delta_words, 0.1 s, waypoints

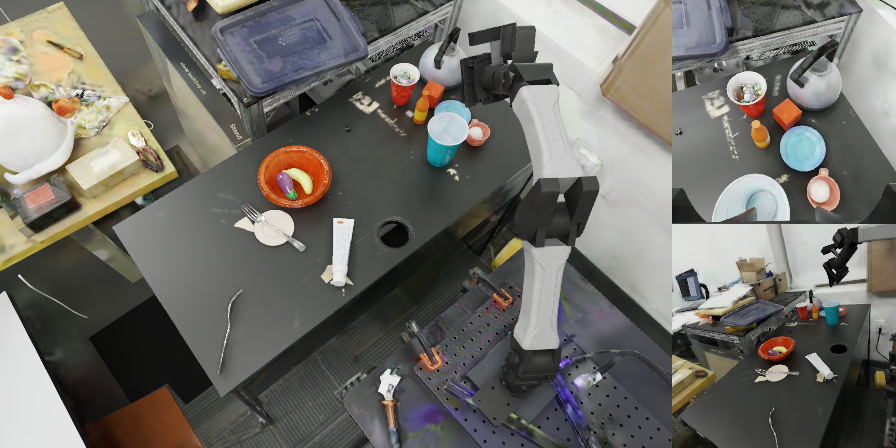R 317 859 765, -20 70 69, 96 -1 30, 51. Camera 1071, 1 89 46, 100 -1 0

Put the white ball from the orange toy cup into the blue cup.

R right 34 down 28 away 6 tipnear 4 cw 4 tipright 1 close 1
